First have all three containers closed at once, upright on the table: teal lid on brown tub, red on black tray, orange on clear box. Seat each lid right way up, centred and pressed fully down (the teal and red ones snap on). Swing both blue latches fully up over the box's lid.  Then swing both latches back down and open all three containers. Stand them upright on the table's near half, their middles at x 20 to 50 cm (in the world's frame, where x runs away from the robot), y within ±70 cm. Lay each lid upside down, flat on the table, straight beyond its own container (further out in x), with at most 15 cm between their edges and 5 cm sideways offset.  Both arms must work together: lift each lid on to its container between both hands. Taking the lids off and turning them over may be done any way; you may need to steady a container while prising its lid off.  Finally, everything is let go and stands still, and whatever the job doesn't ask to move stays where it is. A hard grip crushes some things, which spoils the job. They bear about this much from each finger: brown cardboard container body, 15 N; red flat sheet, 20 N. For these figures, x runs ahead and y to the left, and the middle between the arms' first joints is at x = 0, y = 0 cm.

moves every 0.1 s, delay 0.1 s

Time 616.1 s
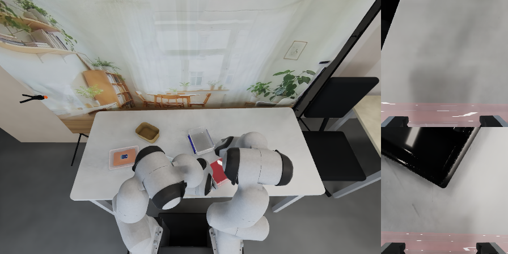C556 R559795377479597491546502411059e551653314 L525797359522597514452498588058e471660309

R534502516497513502500 L547492538499514499500
R523504511496509502500 L539495529499510499500
R523505512496509502500 L539496529499510499500
R524505513496510502500 L541497531500511499500
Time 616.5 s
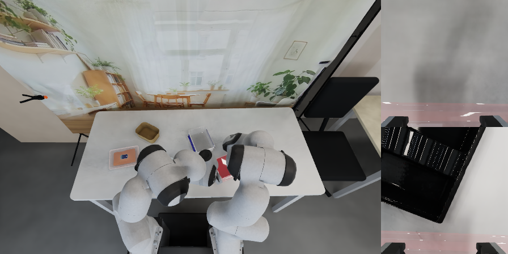C556 R569794381478597494536502407059e554654316 L534796368524596511463499593058e474662311

R529504516497512501500 L545496536499513499500
R521504512497510501500 L538495529499510499500
R521504514497510502500 L539495530499510500500
R523504515497511502500 L541495531499511500500
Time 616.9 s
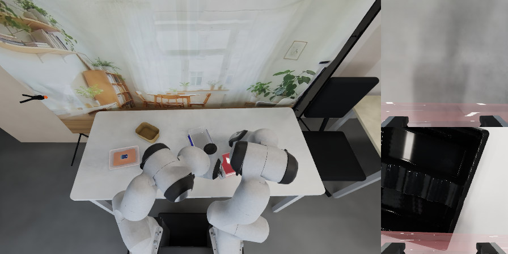C556 R579794386477597496526502404059e558656319 L542796375526596508472499596058e477666315

R527503517497512502500 L545494535499513500500
R530503520497513502500 L549494538499514500500
R531503521498513503500 L550494539500514500500
R529503521498513503500 L548495538500513500500
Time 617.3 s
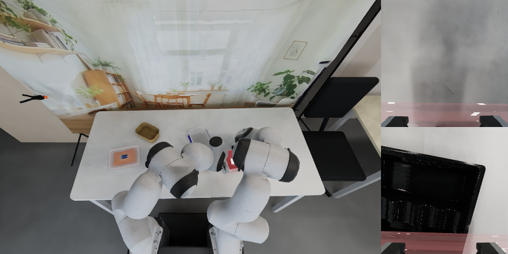C556 R588794390477597498515502401059e561658323 L551796384526596505484499599058e481671320

R519504516498510503500 L540495529500510500500
R515504514498509503500 L536495525500509500500
R511503512498508503500 L532494521500508501500
R509502511499508503500 L530493519499508501500
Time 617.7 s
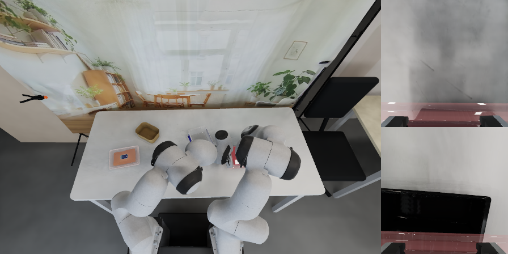C556 R597795395478597500506501400059e564661326 L559797393527596503493499600058e485677324

R507501510499507504500 L528492517499507501500
R505501509499506504500 L526491515500506501500
R502501508499505504500 L524491512500505501500
R501501506499505503500 L522491510500505501500
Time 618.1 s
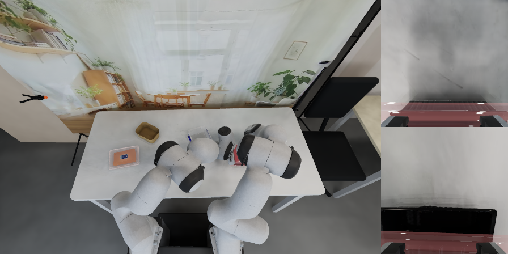C556 R602795397478597501500501400059e566663328 L564797397527596501499499600058e486681327

R500500506499504503500 L521491509500504501500
R499500506499504504500 L521490508500504500500
R499500506499504504500 L521490508500504500500
R497500504499503504500 L519490506500503501500
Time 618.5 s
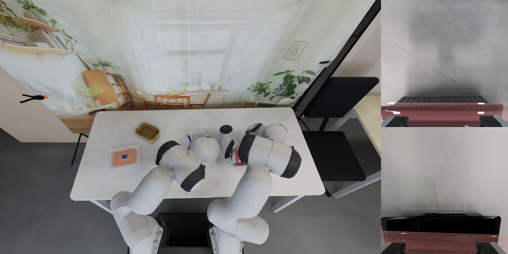C556 R604795399478598502497501400059e567664329 L566798400527596500502499600058e487684328

R495500503499503504500 L517489503
R494500502499502503500 L515489501
R493500501499502503500 L514489500
R492499501499502503500 L513489500
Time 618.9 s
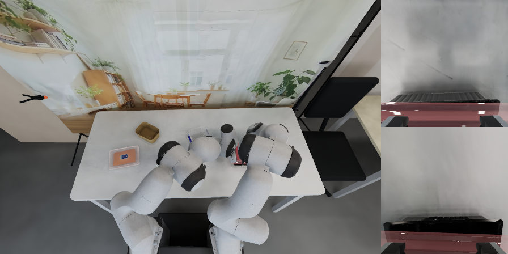C556 R605796399478597502496501400059e567664330 L567798401527596500503499600058e488685329

R492499501499502503500 L513488500
R492499501499502503500 L513488500
R492499501499501503500 L513488500
R492499501499501503500 L513488500
R494506504500500503500 L515492501
R495512506500499503500 L516495502500499501500
R495515506500499503500 L516498501
R495516505500499503500 L516500501
R494516505501499503500 L516501501
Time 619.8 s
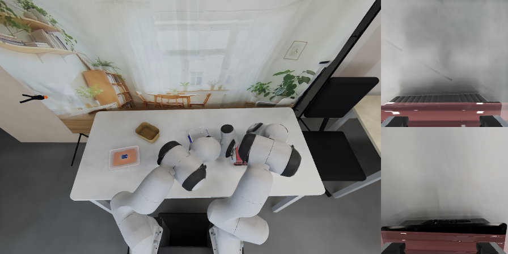C556 R605798399477597501496500400059e568666331 L567800401527596500503499600058e489686329

R494514505501499503500 L516500501
R494514505501499503500 L516500501
R494513505 L516500501
R494513505 L516500501
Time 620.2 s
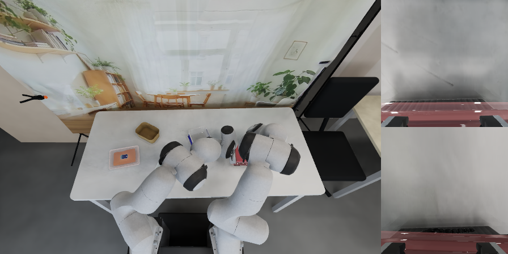C556 R605802399477597500496499400059e569668333 L567803401526597499503500600058e490688330

R494514504 L516502501
R493511505502497502500 L515501499501496499500
R493509506502494502500 L515499497501494499500
R493508504502499502500 L516498499501498499500
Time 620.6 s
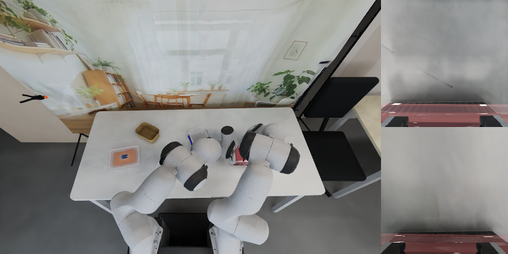C556 R606804400476597500497499400059e570669335 L568804401526597499503500600058e490689331

R493508500502505502500 L515498502501504499500
R493507499501505502500 L515498502501504499500
R492507499501504502500 L515498501500504499500
R492498500501501501500 L514489498500500499500
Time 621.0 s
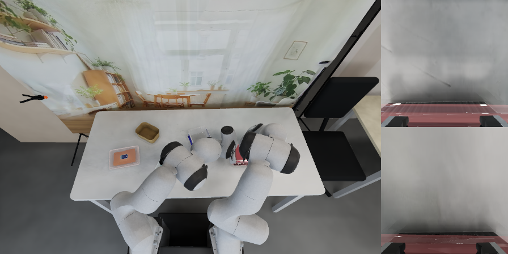C556 R606804400476597501496500400059e570669335 L568804402526596500504499600058e490690331

R492489502500498501500 L514480497500498500500
R492472501 L514463496
R491455501 L513447496
R490458499 L512449495
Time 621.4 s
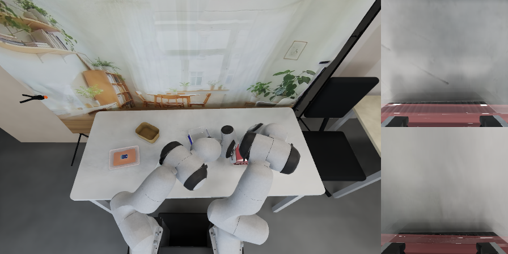C556 R607802401477597501496500400059e570669334 L568803403527596500504499600058e490689331

R489468497 L511458493
R487481495 L509471491
R486492493 L508481489
R485496493 L507485489
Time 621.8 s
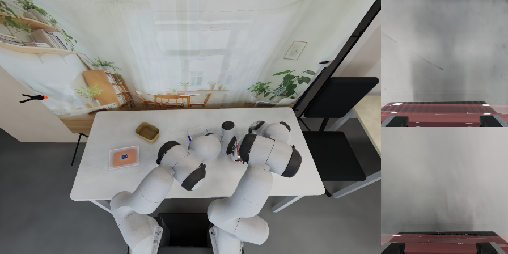C556 R608794402477597502496502400059e568665330 L570795404528596500504499600058e488686330

R486496493 L507485489
R486495494 L508484490
R487495495 L508483490
R487495495 L509483491
R483494481499503502500 L505483480499502502500
R479494466499507502500 L501483470500506502500
